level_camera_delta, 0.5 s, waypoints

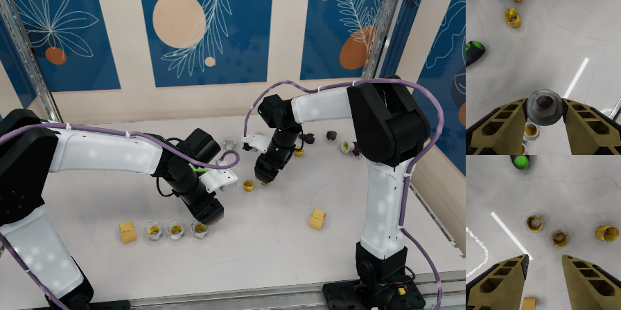R 96 610 652, -22 97 14, 52 0 85, 46. L -59 598 510, 31 92 23, 54 3 -84, 47. Camera 676, 0 64 77, 100 0 0

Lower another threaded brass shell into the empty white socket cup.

R497506533507514505501 L531507502504515493496
